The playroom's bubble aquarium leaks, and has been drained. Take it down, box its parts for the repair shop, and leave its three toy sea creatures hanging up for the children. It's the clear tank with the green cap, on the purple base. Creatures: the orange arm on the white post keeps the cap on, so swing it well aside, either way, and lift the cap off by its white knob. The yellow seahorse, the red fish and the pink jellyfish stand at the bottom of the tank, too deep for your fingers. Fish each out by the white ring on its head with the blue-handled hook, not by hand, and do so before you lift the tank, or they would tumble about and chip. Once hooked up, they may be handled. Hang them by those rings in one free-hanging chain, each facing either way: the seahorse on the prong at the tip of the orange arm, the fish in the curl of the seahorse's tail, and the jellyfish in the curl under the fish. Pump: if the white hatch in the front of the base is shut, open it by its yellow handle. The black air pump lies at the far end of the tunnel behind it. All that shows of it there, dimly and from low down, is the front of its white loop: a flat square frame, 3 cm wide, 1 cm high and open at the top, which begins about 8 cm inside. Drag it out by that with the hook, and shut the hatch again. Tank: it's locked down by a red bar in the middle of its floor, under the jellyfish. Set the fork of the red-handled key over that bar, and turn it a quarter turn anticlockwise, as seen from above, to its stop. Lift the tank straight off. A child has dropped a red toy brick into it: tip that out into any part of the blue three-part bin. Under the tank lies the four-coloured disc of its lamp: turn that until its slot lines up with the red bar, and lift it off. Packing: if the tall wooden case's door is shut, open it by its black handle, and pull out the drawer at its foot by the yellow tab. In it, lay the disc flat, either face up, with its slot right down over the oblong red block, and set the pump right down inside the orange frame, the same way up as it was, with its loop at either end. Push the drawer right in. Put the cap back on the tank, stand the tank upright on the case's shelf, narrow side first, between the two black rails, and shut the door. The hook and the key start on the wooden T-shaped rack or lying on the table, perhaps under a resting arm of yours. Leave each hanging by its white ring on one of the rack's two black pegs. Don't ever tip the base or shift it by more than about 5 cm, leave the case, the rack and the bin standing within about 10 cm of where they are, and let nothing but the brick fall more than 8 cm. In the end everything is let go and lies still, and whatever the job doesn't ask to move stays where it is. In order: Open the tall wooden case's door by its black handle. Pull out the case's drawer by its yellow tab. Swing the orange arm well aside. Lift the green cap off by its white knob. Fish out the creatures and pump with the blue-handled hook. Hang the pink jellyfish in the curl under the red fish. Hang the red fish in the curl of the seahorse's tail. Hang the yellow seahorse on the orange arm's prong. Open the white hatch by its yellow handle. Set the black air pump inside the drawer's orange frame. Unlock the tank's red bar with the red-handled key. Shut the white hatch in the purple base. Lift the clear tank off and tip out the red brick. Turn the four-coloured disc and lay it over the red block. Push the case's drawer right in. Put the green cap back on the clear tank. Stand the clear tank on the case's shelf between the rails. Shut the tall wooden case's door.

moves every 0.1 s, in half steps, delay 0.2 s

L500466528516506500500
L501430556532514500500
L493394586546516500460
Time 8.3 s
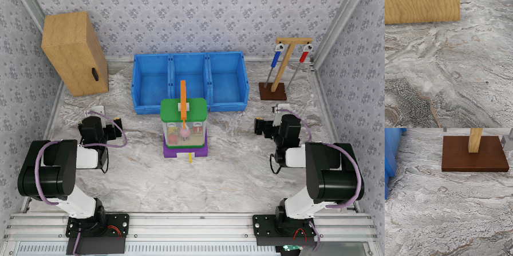C561 R575720384500549587600499500094 L411722382481548585598506518095

L487364609558518503460
L491384589549514502460
L491394577545514505479
L488402574542512503489
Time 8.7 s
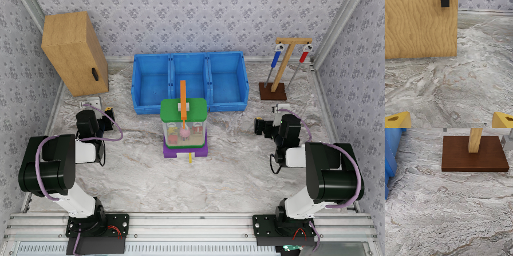C561 R575720384500549587600499500094 L409712391485535593599502515050

L482410573537510503500
L484416565535508503500
L495442538524506502500
L500466521515502502500
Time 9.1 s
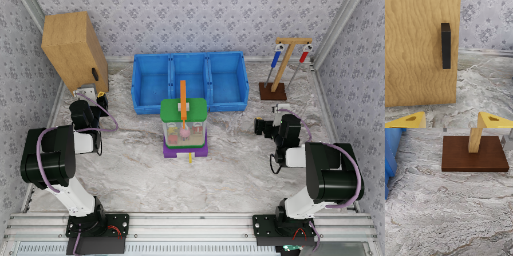C561 R575720384500549587600499500094 L407702401489520597599500512035

L502482508509500500500
L501484507507500499500
L499484506507500499500
L498484508506500501500
L501484507506500501500
L501484507506500501500
L499484506506500501500
L498484508507500499500
L499484506507500499500
L501484507506500501500
L501484507506500501500
L499484506506500501500
L498484508507500499500
L499484506507500499500
L501484507506500501500
L499486527507502499500
L495486545507504499500
L493490561506504501500
L494492563506506501500
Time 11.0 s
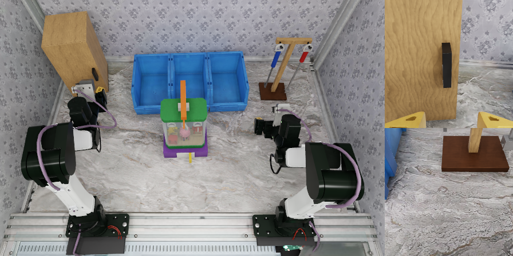C561 R575720384500549587600499500094 L406700405489517598599500511035

L493500558503506499500
L492506555500506500500
L492504539
L491502536
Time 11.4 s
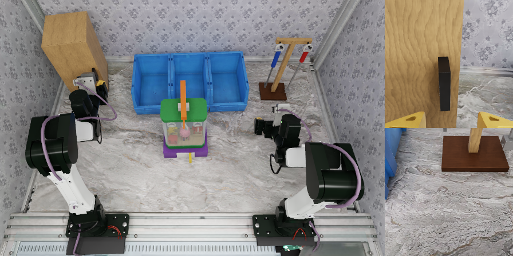C561 R575720384500549587600499500094 L405700414491516598600500509035

L492502535
L489502540
L492502530
L492500526
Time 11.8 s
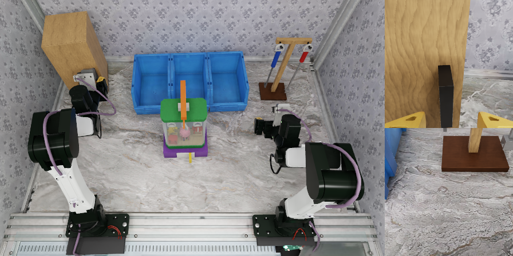C561 R575720384500549587600499500094 L404701418492516598600500508035

L493498524
L492496527
L491498529503502502500
L492500523
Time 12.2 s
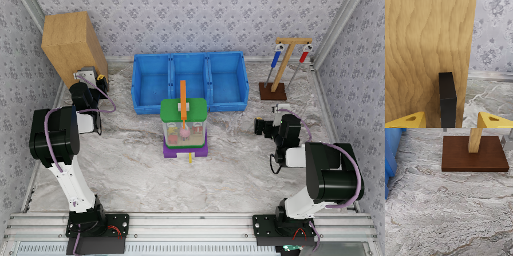C561 R575720384500549587600499500094 L404702421492516598600500508035

L494496515
L496490507506500501500
L496486507506500501500
L496486507506500501500
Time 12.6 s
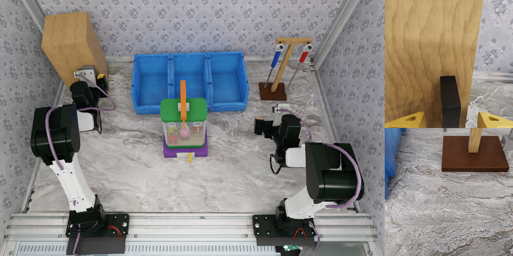C561 R575720384500549587600499500094 L403702422492517598600499508035

L496486507506500501500
L496486507506500501500
L496486507506500501500
L496486507506500501500
L496486507506500501500
L496488507
L497492505
L499498502
L501500503
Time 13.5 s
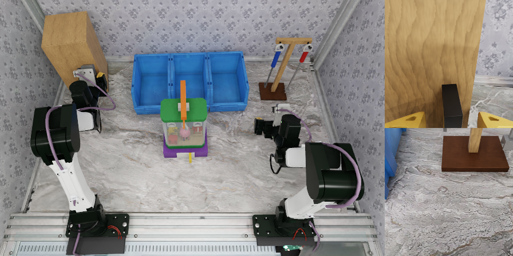C561 R575720384500549587600499500094 L403701423492514599600500509035

L501502503500500500495
L502502501500500500495
L500502500500500500495
L502502501500500500495
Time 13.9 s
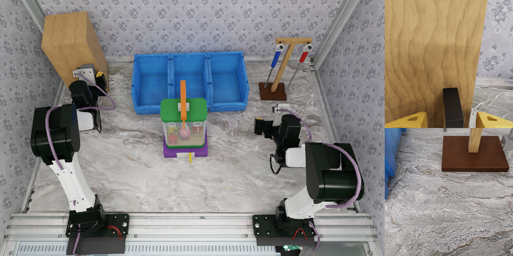C561 R575720384500549587600499500094 L403701423491514599600500509030

L502502501500500500495
L500504500500500500495
L500504500500500500495
L502504501498500499495
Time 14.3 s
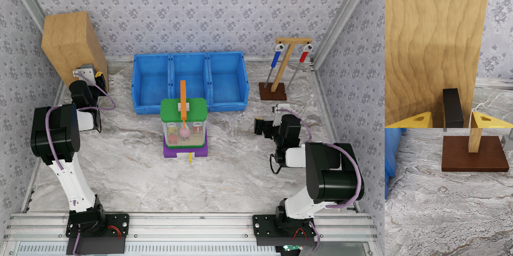C561 R575720384500549587600499500094 L403700423491513599600500509024

L502504501498500499495
L500504500498500499495
L500504500498500499495
L500504500498500499495
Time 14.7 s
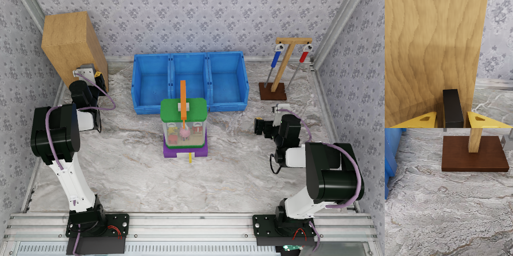C561 R575720384500549587600499500094 L403700423491513599600500509017

L500504500498500499495
L502504501498500499495
L500504500498500499495
L500504500497500501495
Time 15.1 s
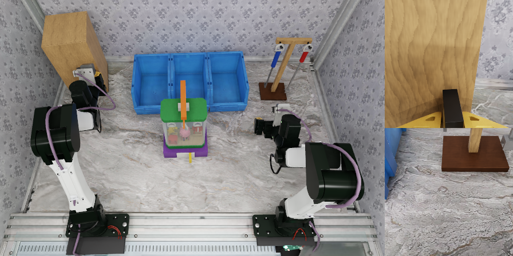C561 R575720384500549587600499500094 L403700423492513599600500509012

L500504500497500501495
L500504500498500499508
L500504500
L500504500
